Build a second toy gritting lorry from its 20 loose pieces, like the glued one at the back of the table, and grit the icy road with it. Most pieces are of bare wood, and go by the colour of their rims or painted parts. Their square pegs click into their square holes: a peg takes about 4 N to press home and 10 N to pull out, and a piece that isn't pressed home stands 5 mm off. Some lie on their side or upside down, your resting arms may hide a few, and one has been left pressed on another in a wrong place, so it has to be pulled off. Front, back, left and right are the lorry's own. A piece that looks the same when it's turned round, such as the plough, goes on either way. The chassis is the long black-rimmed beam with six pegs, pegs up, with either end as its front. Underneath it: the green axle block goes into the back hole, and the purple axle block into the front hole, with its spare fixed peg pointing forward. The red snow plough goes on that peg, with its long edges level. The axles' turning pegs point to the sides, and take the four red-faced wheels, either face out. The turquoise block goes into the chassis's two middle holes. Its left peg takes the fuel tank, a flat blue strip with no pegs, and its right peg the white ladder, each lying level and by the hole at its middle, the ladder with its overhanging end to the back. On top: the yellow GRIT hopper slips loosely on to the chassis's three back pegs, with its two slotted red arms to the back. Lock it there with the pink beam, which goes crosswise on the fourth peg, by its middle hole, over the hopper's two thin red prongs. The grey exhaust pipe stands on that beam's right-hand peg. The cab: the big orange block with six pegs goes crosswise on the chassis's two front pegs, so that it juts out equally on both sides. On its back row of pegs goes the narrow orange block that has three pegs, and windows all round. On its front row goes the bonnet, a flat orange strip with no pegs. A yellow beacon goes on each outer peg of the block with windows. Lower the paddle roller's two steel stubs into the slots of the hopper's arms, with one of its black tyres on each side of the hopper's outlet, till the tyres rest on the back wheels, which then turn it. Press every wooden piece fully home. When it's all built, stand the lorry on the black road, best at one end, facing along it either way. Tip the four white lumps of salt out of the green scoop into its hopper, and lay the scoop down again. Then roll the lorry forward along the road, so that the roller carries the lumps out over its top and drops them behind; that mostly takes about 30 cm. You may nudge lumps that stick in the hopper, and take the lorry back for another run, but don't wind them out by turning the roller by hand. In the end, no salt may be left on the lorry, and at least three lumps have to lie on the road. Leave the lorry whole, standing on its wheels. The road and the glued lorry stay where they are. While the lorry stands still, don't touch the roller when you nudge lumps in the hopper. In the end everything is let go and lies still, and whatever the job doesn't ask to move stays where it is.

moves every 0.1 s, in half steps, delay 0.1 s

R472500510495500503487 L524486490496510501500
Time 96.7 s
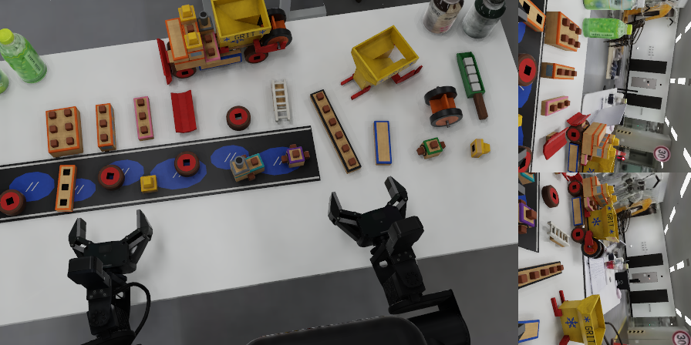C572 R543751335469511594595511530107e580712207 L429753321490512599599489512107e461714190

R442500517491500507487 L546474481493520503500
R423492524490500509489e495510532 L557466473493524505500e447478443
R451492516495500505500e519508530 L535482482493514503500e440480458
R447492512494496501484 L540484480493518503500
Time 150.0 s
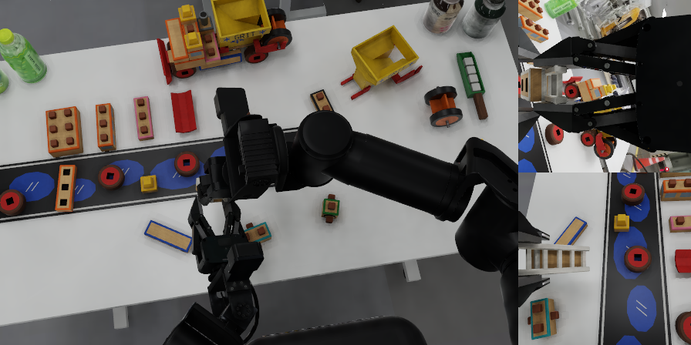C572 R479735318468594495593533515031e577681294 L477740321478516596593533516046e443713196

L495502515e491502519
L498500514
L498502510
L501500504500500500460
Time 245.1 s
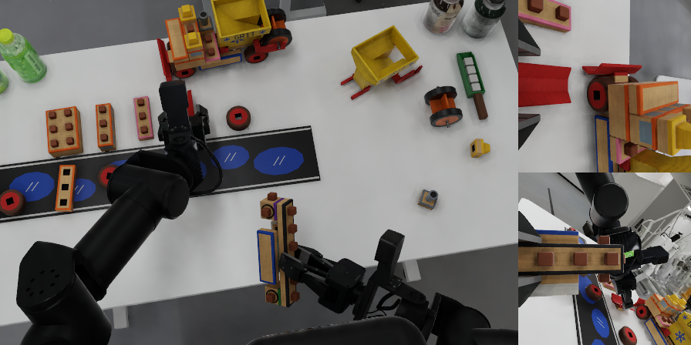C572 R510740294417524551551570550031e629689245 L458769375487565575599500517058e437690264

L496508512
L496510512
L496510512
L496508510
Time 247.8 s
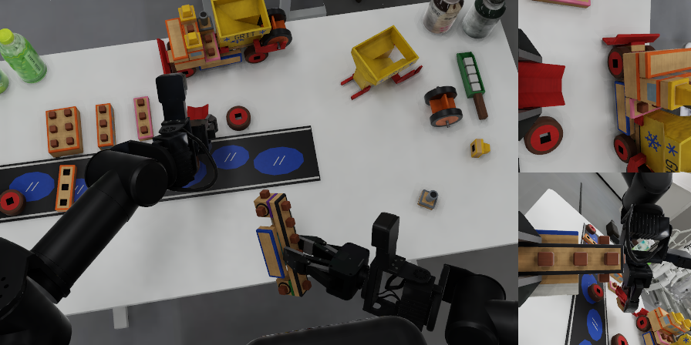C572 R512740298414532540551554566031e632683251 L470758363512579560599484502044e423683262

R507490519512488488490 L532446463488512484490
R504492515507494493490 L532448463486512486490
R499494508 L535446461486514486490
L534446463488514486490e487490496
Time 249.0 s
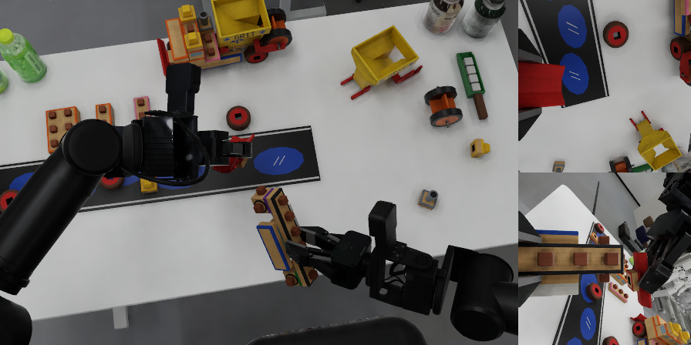C572 R512739301414535537550548572031e633680253 L491728337552582524585450486044e415674262

L523462471490508488490
L518470477491508492490
L510482487497506495490
L510494489498504498490
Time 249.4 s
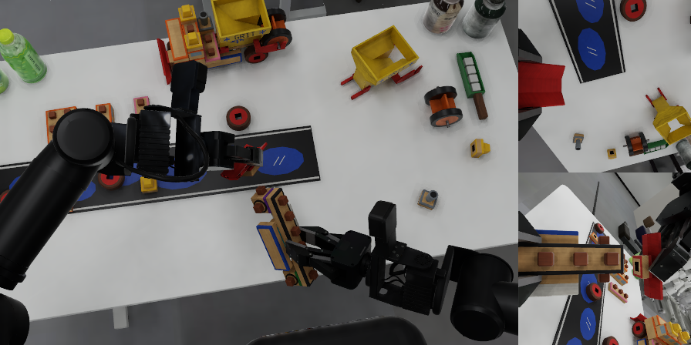C572 R512739301414535537550548572031e633680253 L495723332558580516581444486044e414672263

L513498482496502497490
L516498478496502497490
L511502482496502497490
L509502485
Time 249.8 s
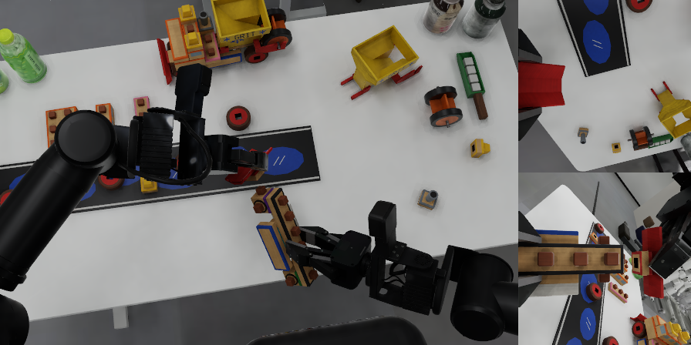C572 R512739301414535537550548572031e633680253 L497722329560579514580442485044e414673262

L509502485498504498490
L508502487
L506504489e503514494
L506506491
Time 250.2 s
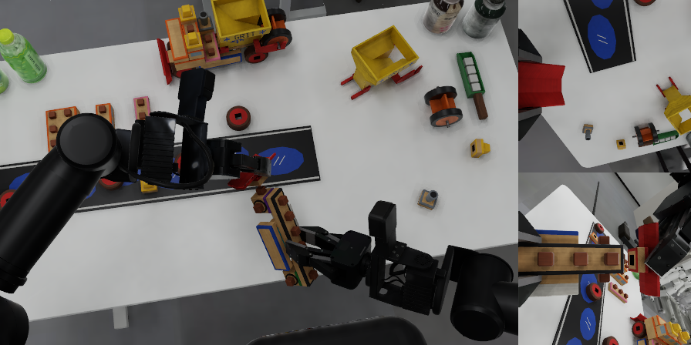C572 R512739301414535537550548572031e633680253 L498722327561579512579441485044e414673262

L507504493
L507500497
L504498499
hold
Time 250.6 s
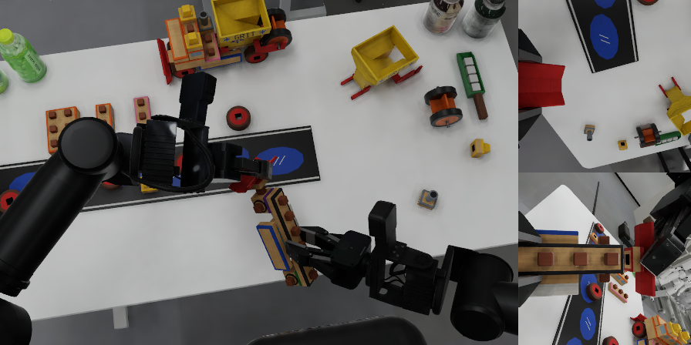C572 R512739301414535537550548572031e633680253 L499723326561578512579441484044e415675261

hold
L503500496500502500490
L505502497498506500490
L505504495
L502502498
L501504496
L501506494
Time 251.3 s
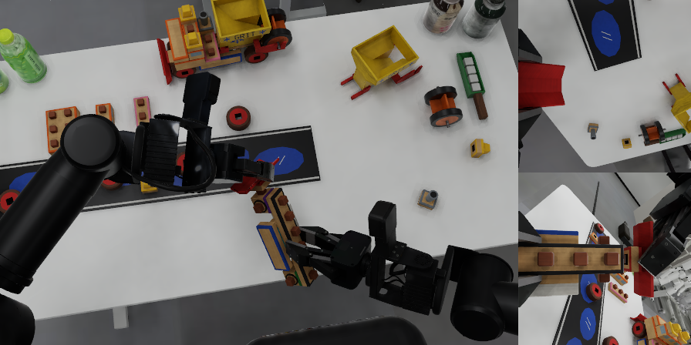C572 R512739301414535537550548572031e633680253 L499723325561578510579440483044e415675262

L499508496
L496506497
L497502495
L497500493
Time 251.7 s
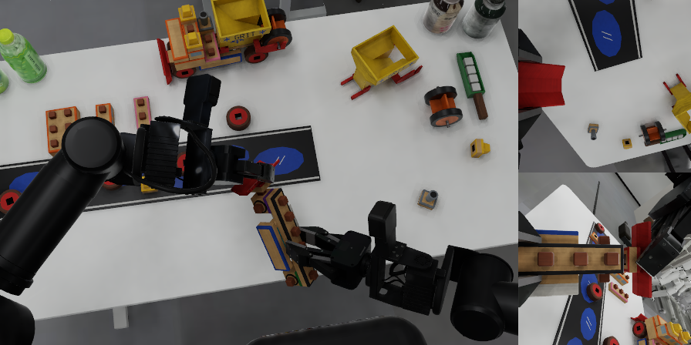C572 R512739301414535537551548572031e633680253 L499724325561578510579441483044e415675262

L503498494
L507500497
L506502499
L506506501
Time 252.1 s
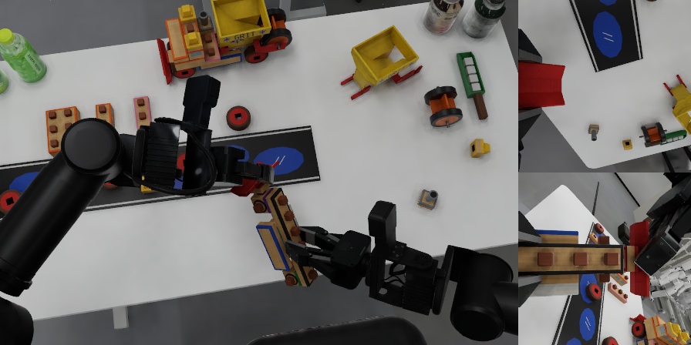C572 R512739301414535537550548572031e633680253 L499724324561579510579441483044e415675261

L504504499
L501502494
L501500496
L500500498
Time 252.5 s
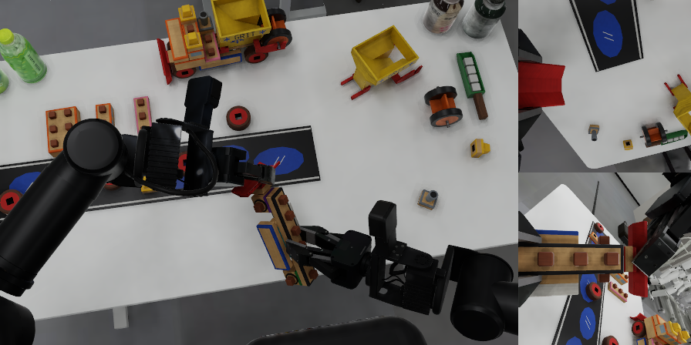C572 R512739301414535537551548572031e633680253 L500724324561579510579441483044e415676261

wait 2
L501502496
L503504492
L506512489
L509516483
L509516481495498495490
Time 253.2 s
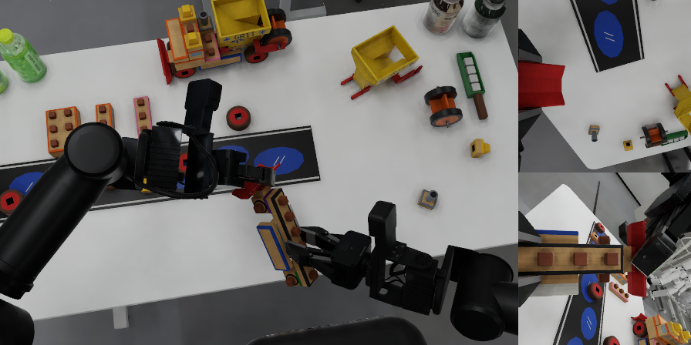C572 R513739300414536537551548572031e633680253 L500726323561578511579441483044e414676260

R500494502 L507516483491496490490
R500494502 L504510487497496493490
R497494504 L506508489505494497490
R497492504 L506506489509504506490
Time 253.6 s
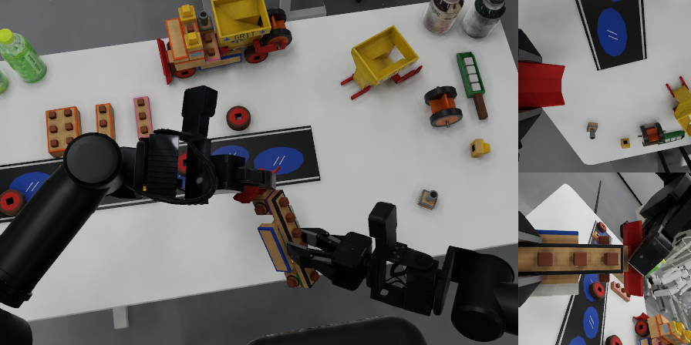C572 R513740300414536537551548572031e633680253 L500727323563576513577438487044e414678258

R497492504 L506506489510512514490
R497492504 L506506489500516514490
R497492504 L506508489489516508490
R497494504 L504510488484510499490
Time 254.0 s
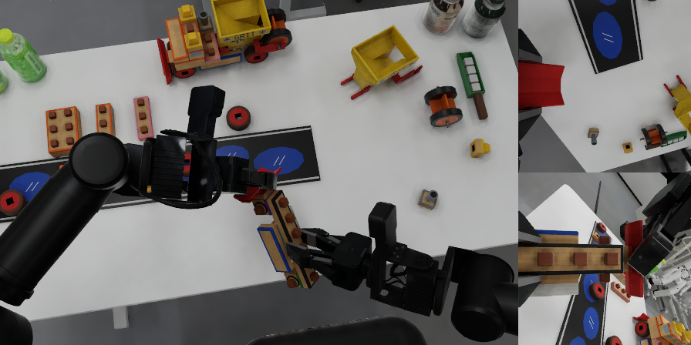C572 R513740300414536536551548572031e633680253 L500726323559580510580443481044e414677260

R499496504 L504510488487504496490
R499496504 L504512487495498495490
R499496504 L504512487504496499490
R497496504 L505512485
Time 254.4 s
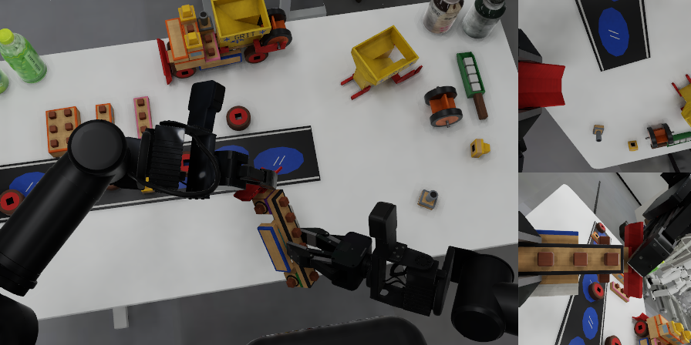C572 R513740300414536537551548571031e633680253 L501726323562578510579440484044e416676261

R498496502 L505512485
R498496502 L501504492
R498496502 L498496498500502502490
R498496502 L497490506
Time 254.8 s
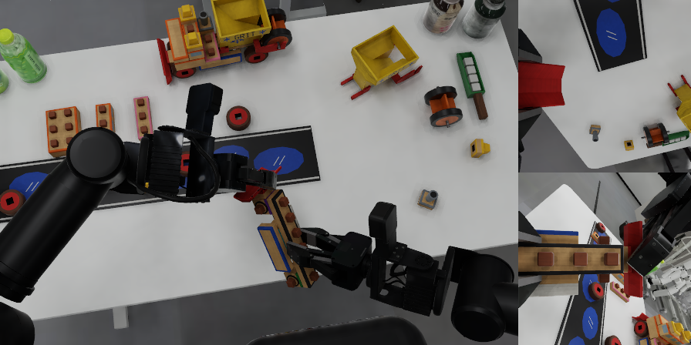C572 R513739300414536537551548572031e633680253 L500726323562578510579440484044e415677260

L494486511
R502504500 L495492507
R503508496 L497498506
R503510494 L497502504
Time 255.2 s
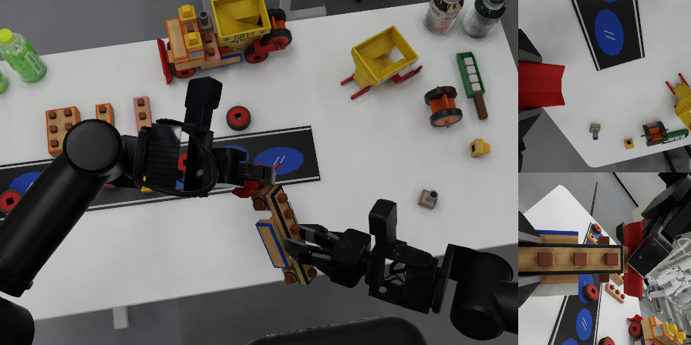C572 R512737301414534537550548572031e633680254 L500724324561578509579441483044e415675261

R503510494
R503508496
R503508496
R503506496
R503506496
R502506498
R502504498
R502504498
R502504498
R502504498
R502504498
R502504498
R502504498
R502504498
R502504498
R502504498 L500500502500500500514
